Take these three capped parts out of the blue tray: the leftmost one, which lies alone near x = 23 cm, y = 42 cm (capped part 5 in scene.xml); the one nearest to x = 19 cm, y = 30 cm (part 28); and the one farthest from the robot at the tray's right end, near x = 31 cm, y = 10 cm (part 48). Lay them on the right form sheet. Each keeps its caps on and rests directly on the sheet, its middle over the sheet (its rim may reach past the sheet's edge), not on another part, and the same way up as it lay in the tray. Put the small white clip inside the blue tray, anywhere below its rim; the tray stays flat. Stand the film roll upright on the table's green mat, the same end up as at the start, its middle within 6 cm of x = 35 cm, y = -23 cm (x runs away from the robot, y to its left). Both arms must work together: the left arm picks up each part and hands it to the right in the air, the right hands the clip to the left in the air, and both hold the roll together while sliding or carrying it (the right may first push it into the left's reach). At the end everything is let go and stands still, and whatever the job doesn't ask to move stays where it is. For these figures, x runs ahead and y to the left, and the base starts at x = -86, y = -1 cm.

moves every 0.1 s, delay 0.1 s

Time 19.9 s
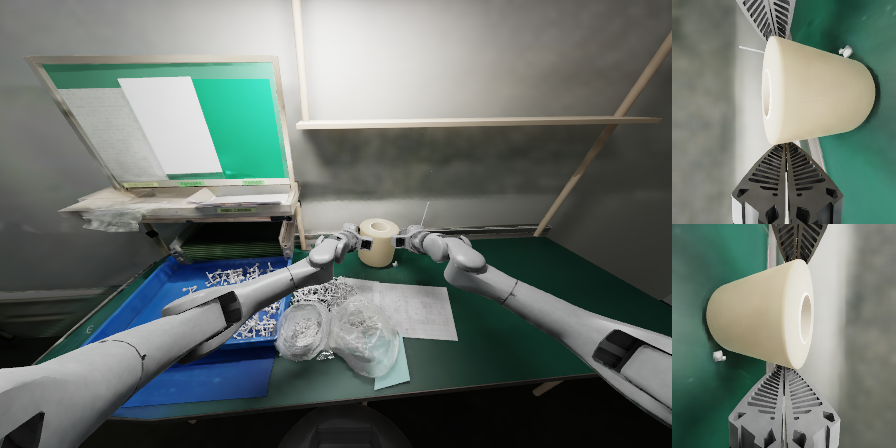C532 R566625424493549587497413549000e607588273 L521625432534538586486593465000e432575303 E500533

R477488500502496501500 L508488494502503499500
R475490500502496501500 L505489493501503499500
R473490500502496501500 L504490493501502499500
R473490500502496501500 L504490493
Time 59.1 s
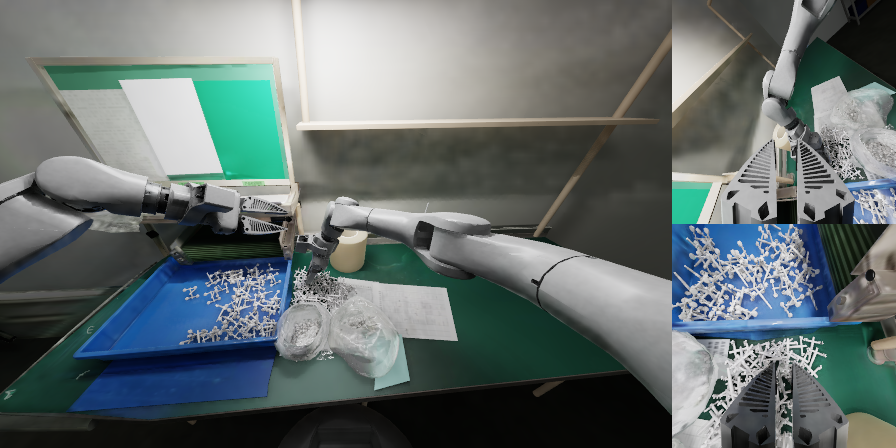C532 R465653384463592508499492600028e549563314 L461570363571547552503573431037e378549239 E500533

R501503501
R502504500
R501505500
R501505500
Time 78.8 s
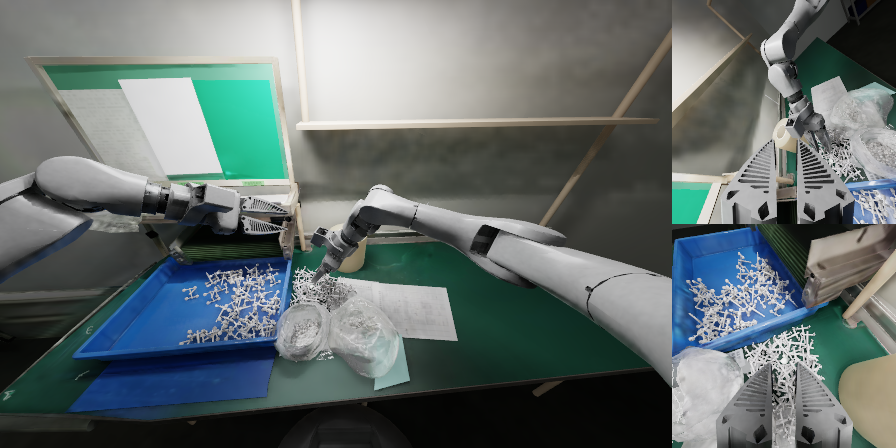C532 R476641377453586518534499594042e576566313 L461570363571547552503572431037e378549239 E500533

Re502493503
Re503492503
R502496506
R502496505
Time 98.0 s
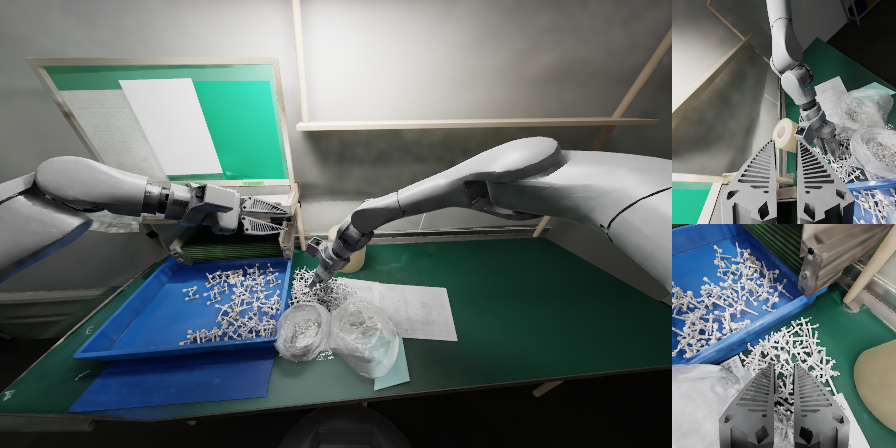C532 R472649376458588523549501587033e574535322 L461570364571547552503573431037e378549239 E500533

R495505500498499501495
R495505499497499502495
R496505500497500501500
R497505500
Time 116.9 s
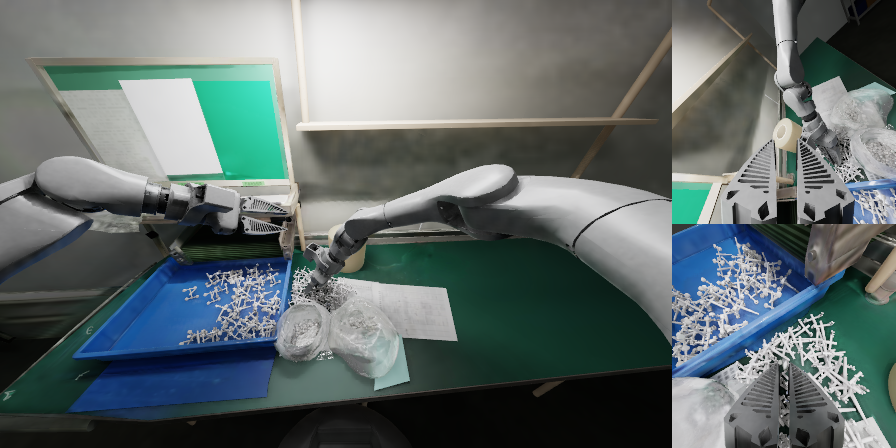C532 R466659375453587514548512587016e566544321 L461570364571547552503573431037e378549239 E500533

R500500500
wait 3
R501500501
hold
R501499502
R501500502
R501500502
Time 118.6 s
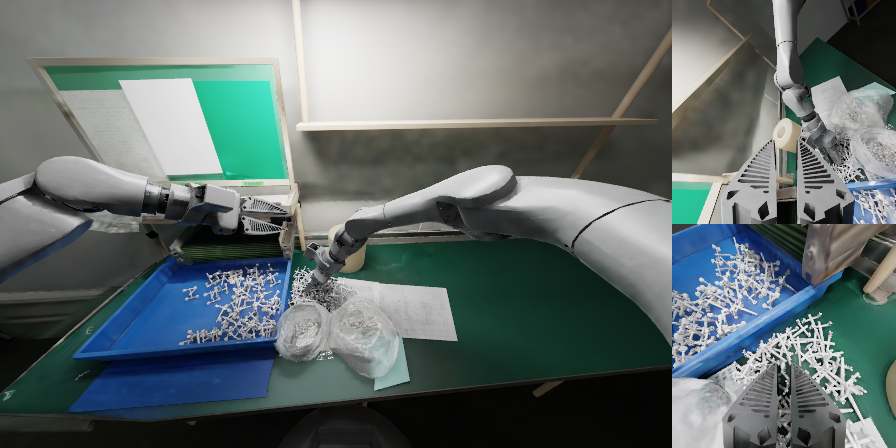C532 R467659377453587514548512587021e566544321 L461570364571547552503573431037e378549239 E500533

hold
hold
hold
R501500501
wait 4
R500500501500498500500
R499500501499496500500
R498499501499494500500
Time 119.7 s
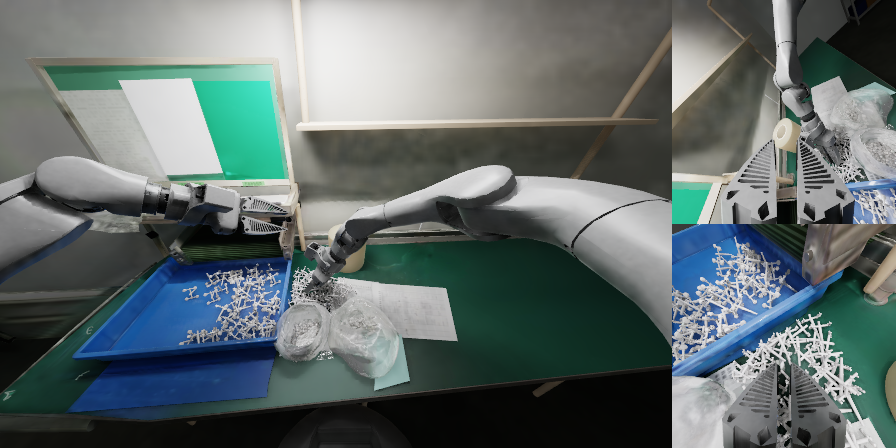C532 R467659377453587513546512588021e565544321 L461570364571547552503573431037e378549239 E500533

R497499500499493500500
R497500499500494501500
R496500499500494501500
R496500498499494501495
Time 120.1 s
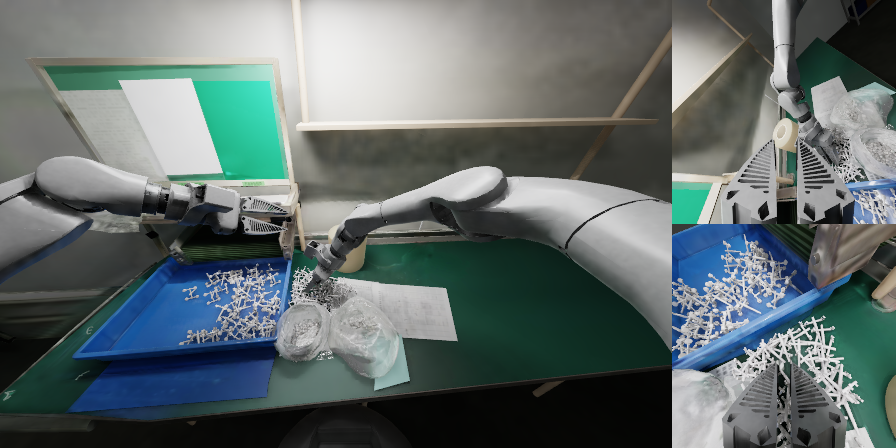C532 R467659377452587508539513591021e563545321 L461570364571547552503573431037e378549239 E500533

R496499499499494501495
R496500498500496500495
R496500498
R497500498
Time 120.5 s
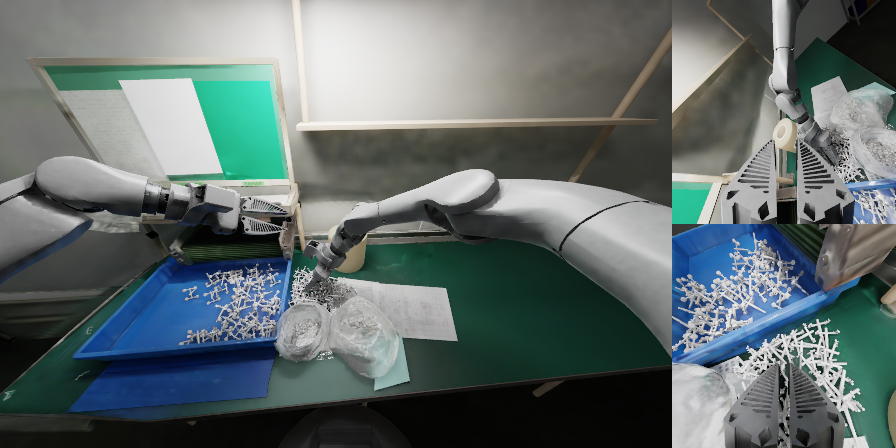C532 R466658377451587505533513593015e561545321 L461570364571547552503573431037e378549239 E500533

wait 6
R500501499
R500502499
R500502499
R500503500
R500503500
R500503500
R500503500
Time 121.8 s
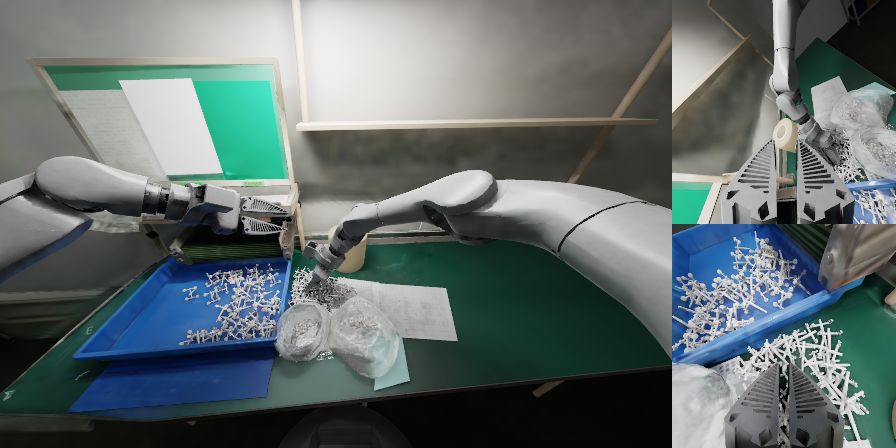C532 R465659376451587505533513593015e560546321 L461570364571547552503573431037e378549239 E500533

R500503500
R500503500
R500503500
R500503500
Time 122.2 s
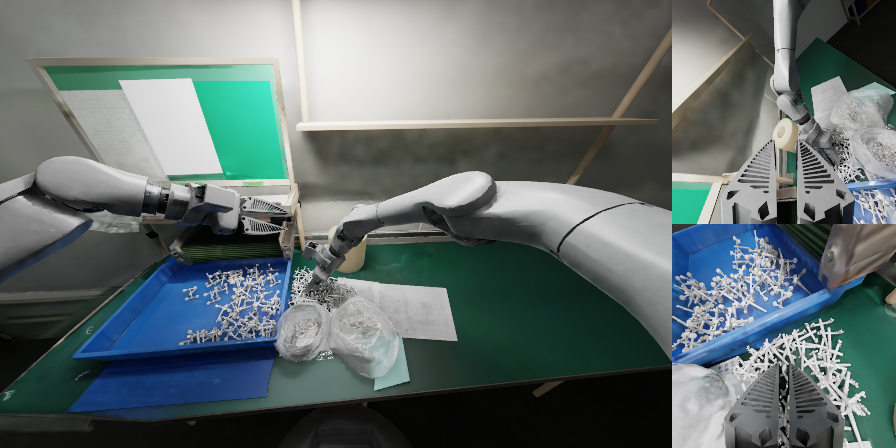C532 R465660376451587505533513593015e560546321 L461570364571547552503573431037e378549239 E500533

R499503500
R499503499
R500503499
R500503499
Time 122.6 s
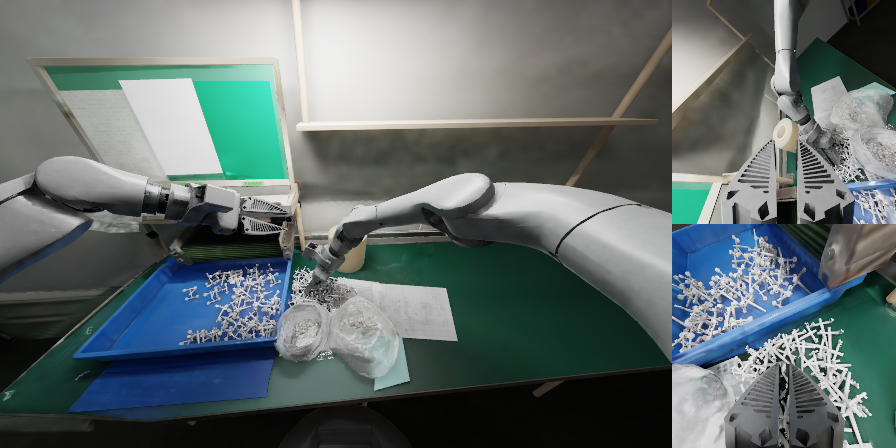C532 R465660376451587505533513593015e560547321 L461570364571547552503573431037e378549239 E500533

R500503499
R500502499
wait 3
R500502500
R499502500
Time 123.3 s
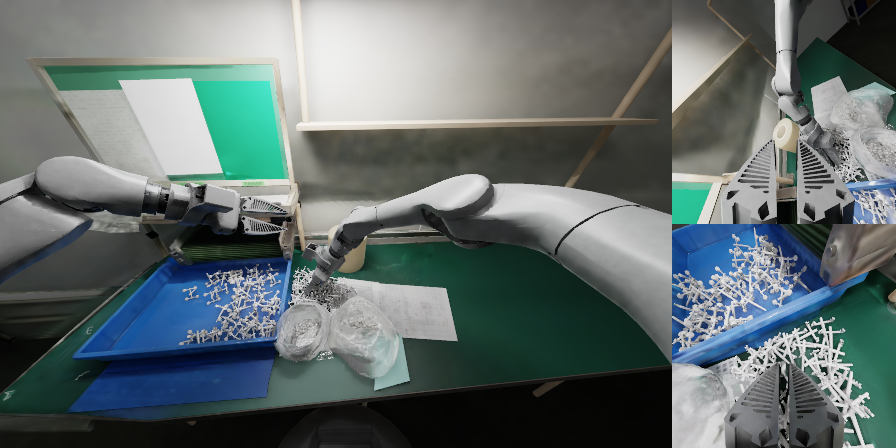C532 R465661376451587505533513593015e559547321 L461570364571547552503573431037e378549239 E500533

R499502500
hold
R500500500
hold
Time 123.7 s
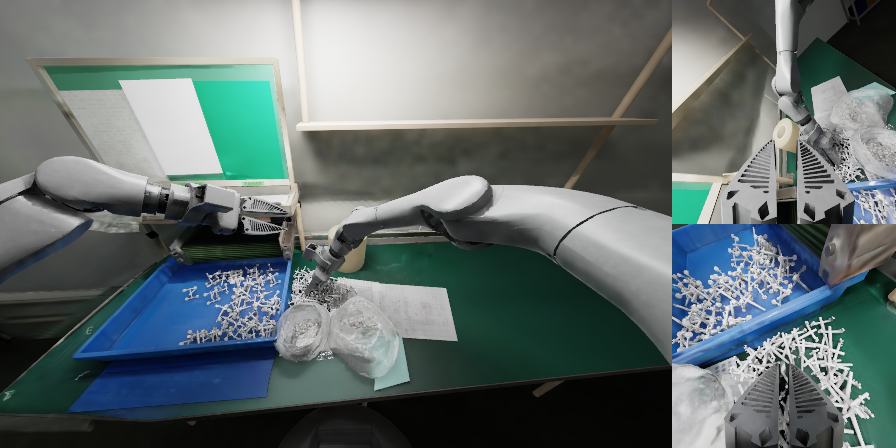C532 R465661377451587505533513593014e559548320 L461570364571547552503573431037e378549239 E500533

R500499500
R501498499
R501498499
R501498500
R501498501
R500498501
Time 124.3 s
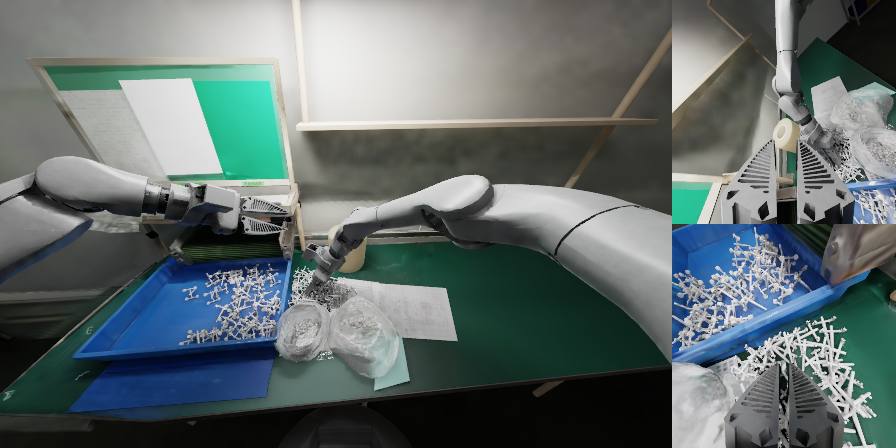C532 R465661376451587505533513594014e560547320 L461570364571547552503573431037e378549239 E500533

R500498501
R500498502
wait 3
R500499500
R500498500
R499499500
R498500500
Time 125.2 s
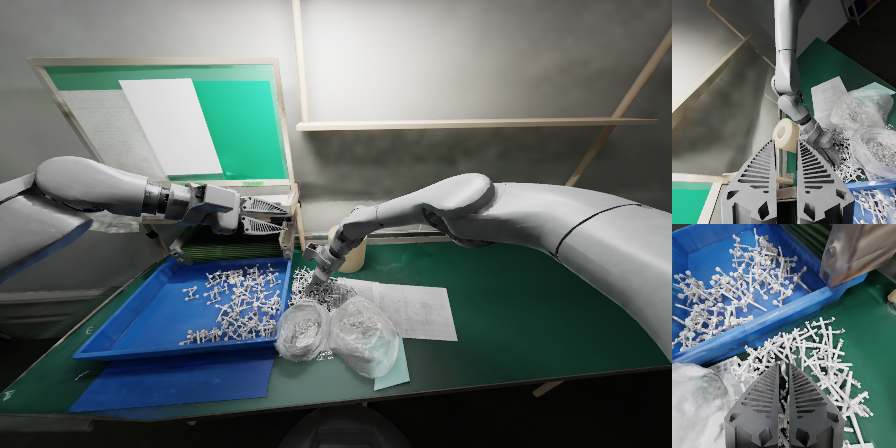C532 R465661376451587505533513594014e560547321 L461570364571547552503573431037e378549239 E500533

R497500500
R497500499
R498501498
R498501498
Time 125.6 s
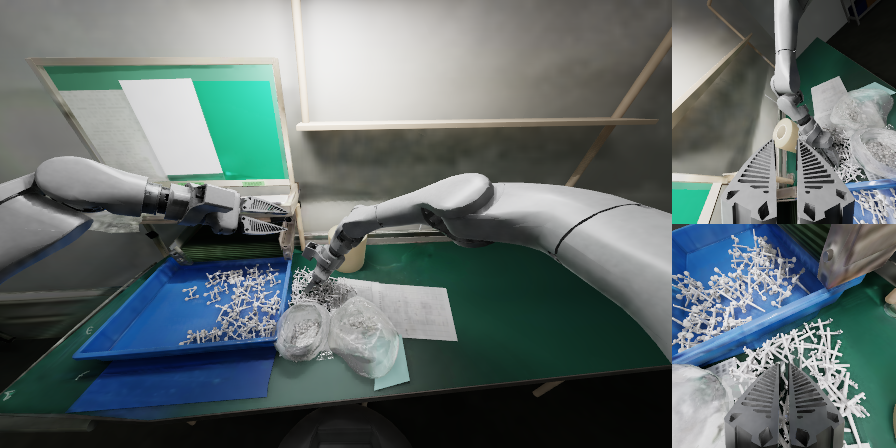C532 R465660377452587505533513594014e559547321 L461570364571547552503573431037e378549239 E500533

R498501498
R498501497
R499501497
R499501498
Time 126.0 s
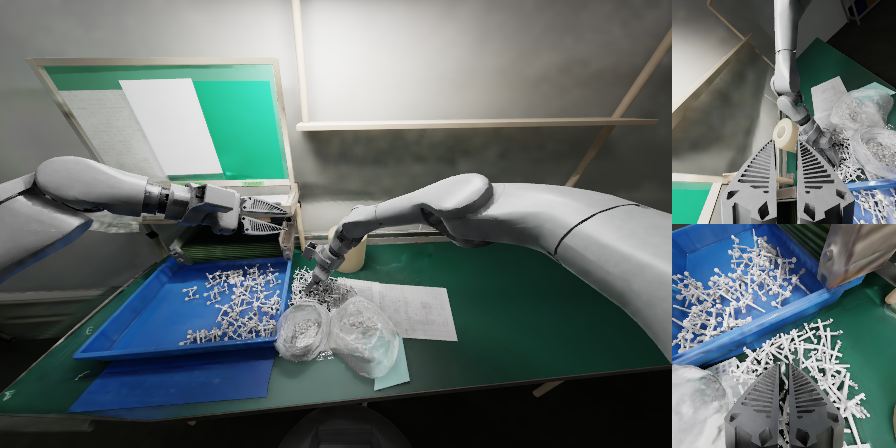C532 R465660377452587505533513594014e559547321 L461570364571547552503573431037e378549239 E500533

hold
hold
hold
R500499500500500500496
R500500500500500500496
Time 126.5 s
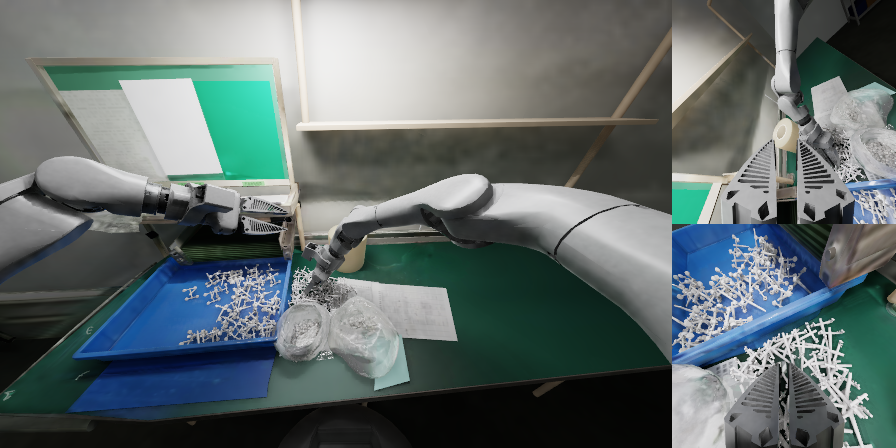C532 R465661377451587505533513594014e559547321 L461570364571547552503573431037e378549239 E500533

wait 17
R500501500
hold
hold
hold
hold
hold
hold
hold
hold
hold
hold
hold
hold
hold
hold
R500501500500500501495
R500501500500500501495
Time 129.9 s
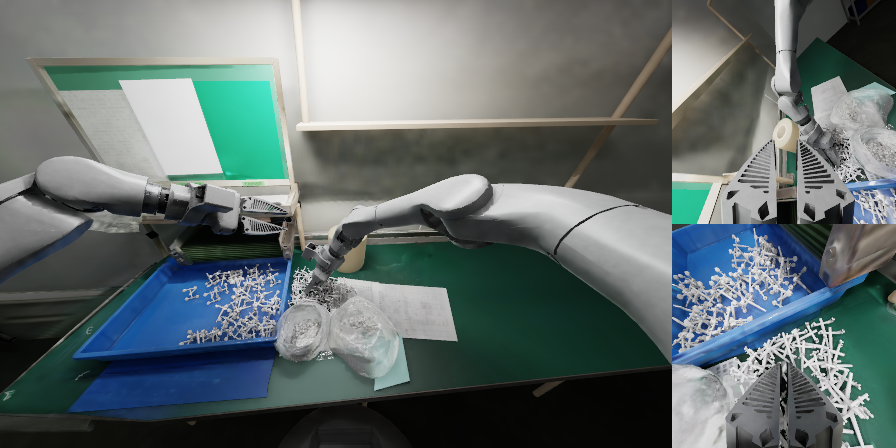C532 R465661376451587505533513593009e559547320 L461570364571547552503573431037e378549239 E500533

R501500500499500500495
R500500499499500500495
R501501501500500500495
R501501500500500500508
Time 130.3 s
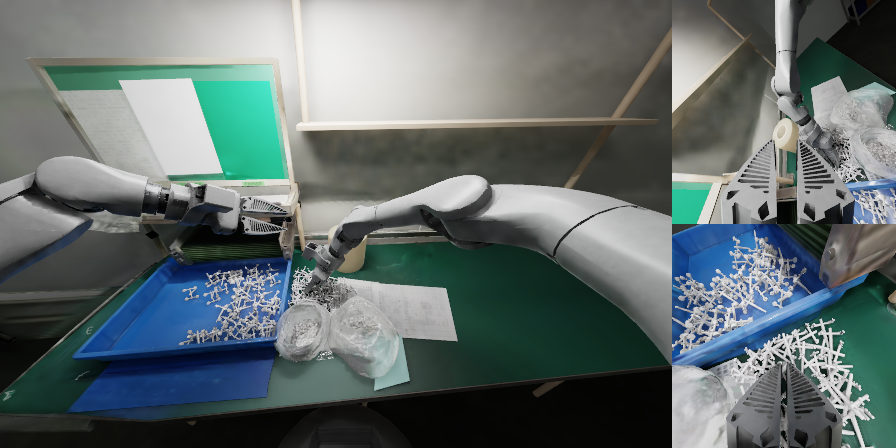C532 R465661376451587504533514593007e559548320 L461570364571547552503573431037e378549239 E500533

hold
hold
hold
R501499501
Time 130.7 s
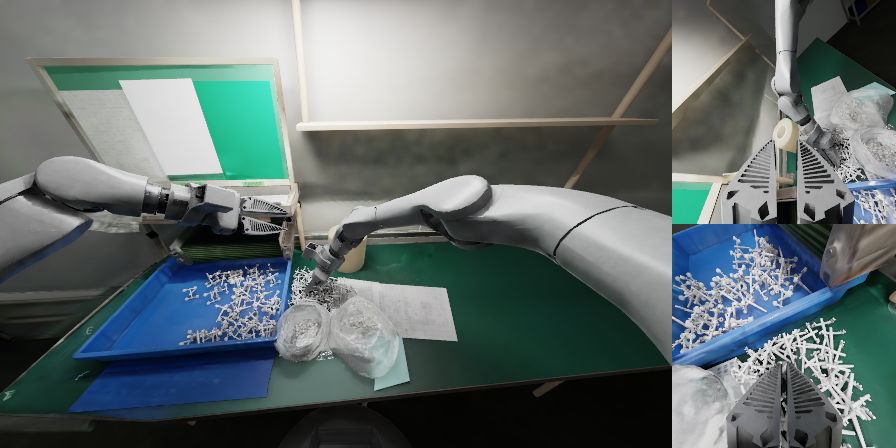C532 R465661376451587504533514593008e559548320 L461570364571547552503573431037e378549239 E500533

R501498500
R501497500
R500497500
R500496501
R500495501
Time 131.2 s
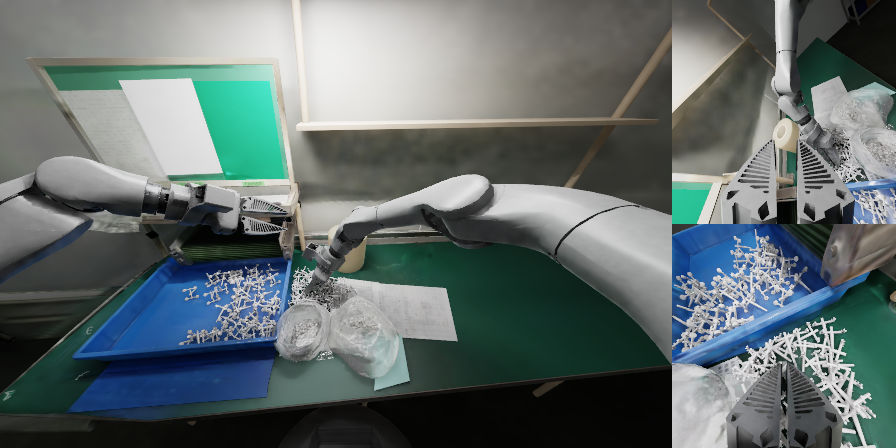C532 R465661376451587504533514593008e560547321 L461570364571547552503573431037e378549239 E500533

R500496502
R500497502
R499497501
R499497501
R499497501
R499498500
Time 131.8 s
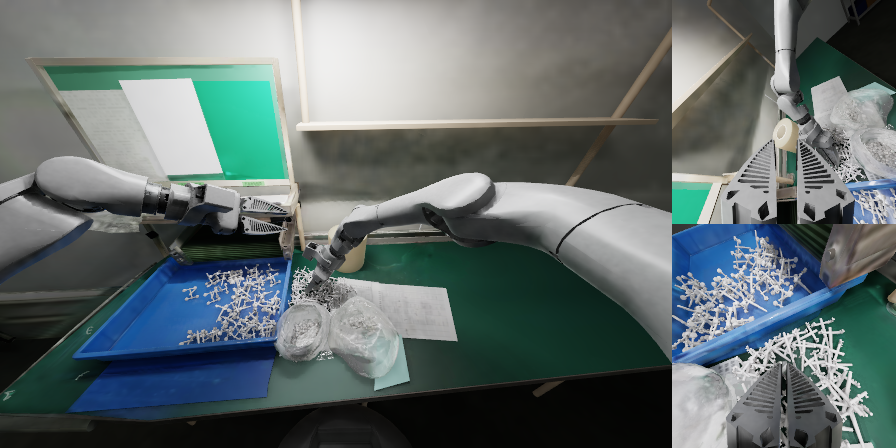C532 R465660376451587504533514593008e560547321 L461570364571547552503573431037e378549239 E500533

hold
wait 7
R501498500
R501495500
R502494500
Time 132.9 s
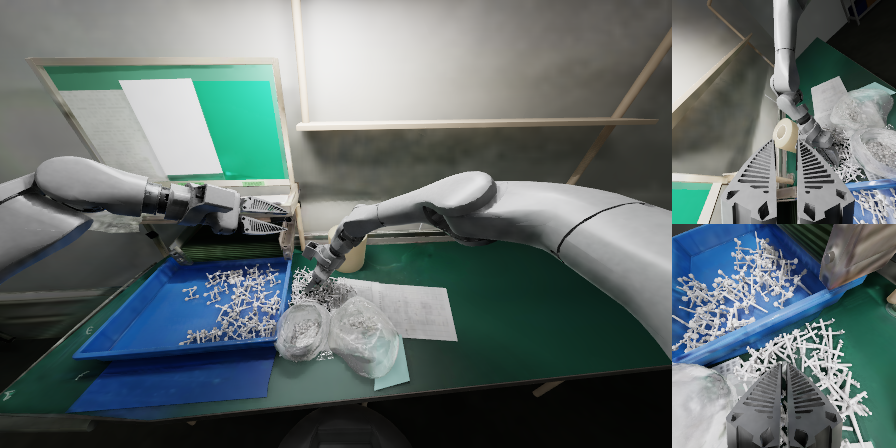C532 R465659376451587504533514593008e560546321 L461570364571547552503573431037e378549239 E500533

R502494500
R502494500
R502493500
R502493500
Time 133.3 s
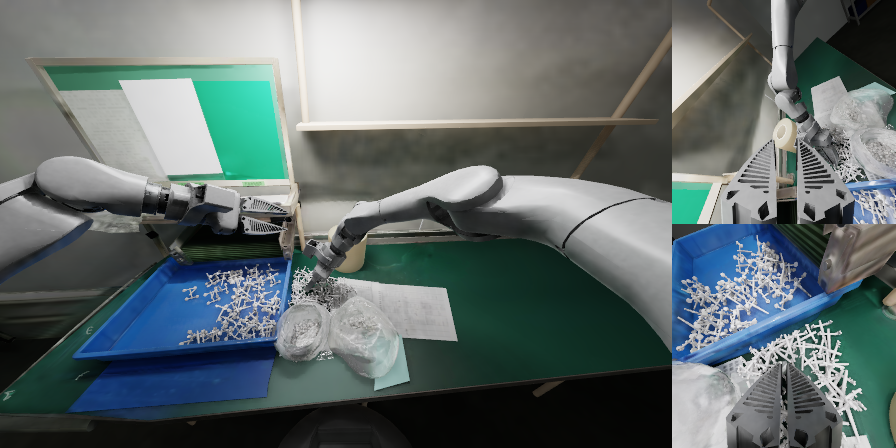C532 R466656376451587504533514593008e562543321 L461570364571547552503573431037e378549239 E500533

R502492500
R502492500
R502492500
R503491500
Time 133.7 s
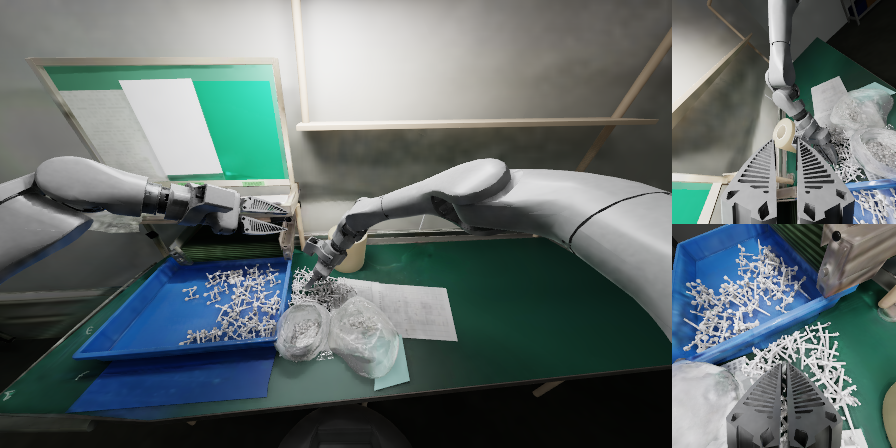C532 R466654375451587504533514593006e563541322 L461570364571547552503573431037e378549239 E500533

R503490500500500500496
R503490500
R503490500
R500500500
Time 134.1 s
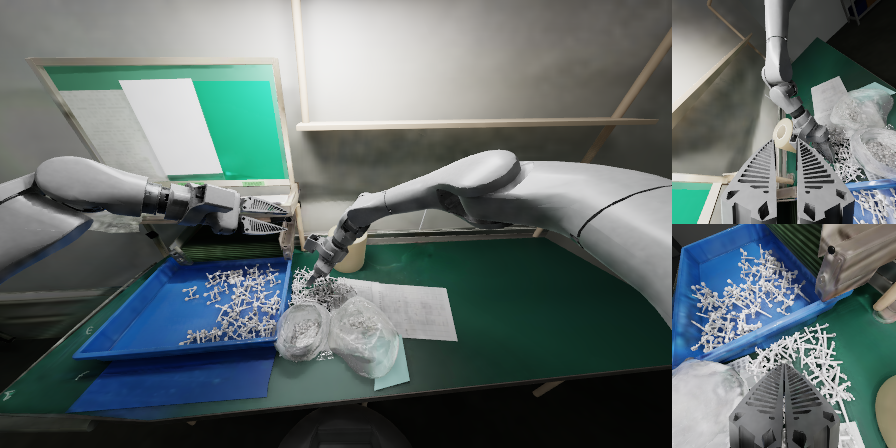C532 R468650375451587504533514593000e565538322 L461570364571547552503573431037e378549239 E500533

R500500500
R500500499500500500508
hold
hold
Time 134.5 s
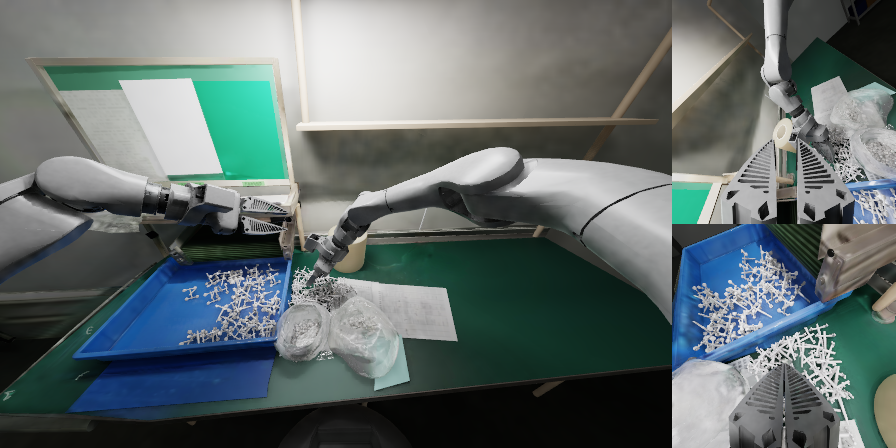C532 R468649375451587504533514593000e565538322 L461570364571547552503573431037e378549239 E500533

hold
R501501500500500500518
R502501500500500500518
R503500499500500500512
R503500499
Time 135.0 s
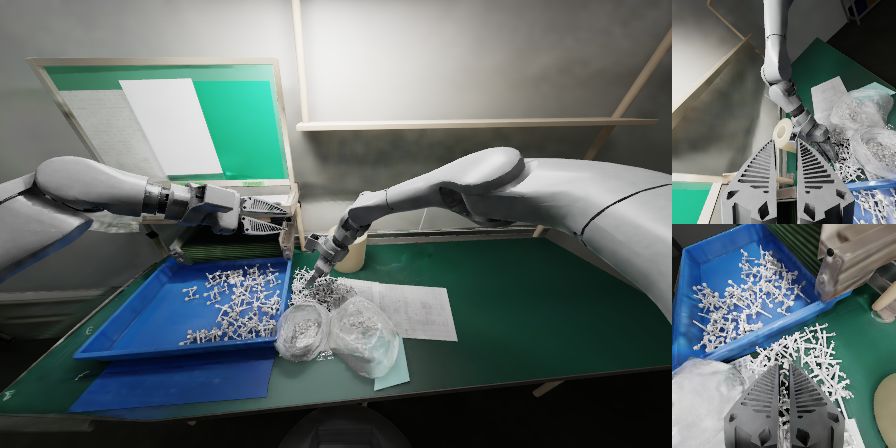C532 R468649375451587504533514593017e566537322 L461570364571547552503573431037e378549239 E500533

R503500500500500500519
R503501500500500500519
R503501499500500500511
R503501499
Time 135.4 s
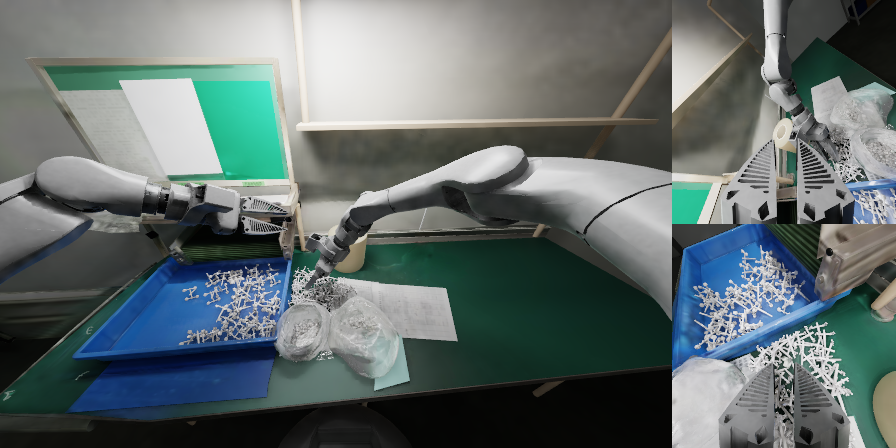C532 R469649374451587504533515593035e567537322 L461570364571547552503573431037e378549239 E500533

R503501500
R502501501
R501501501
hold
R501501501
hold
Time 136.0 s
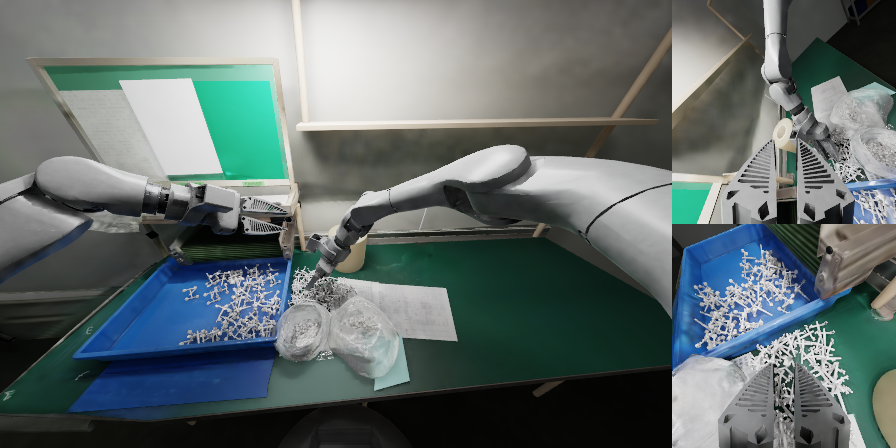C532 R469649374451587504533514593036e567537322 L461570364571547552503573431037e378549239 E500533

hold
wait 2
R500501499500502498500
R500502499500504497500
R499502498501507494500
